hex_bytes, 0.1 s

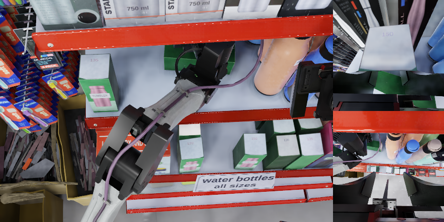R 277 589 287, -9 56 82, 99 1 11, 87. L 58 759 558, -25 10 96, 96 17 23, 60. Camera 884, 0 93 38, 100 0 0

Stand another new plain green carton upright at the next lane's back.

8008008008008008000008CF81C7CD7FA87B7AAC00
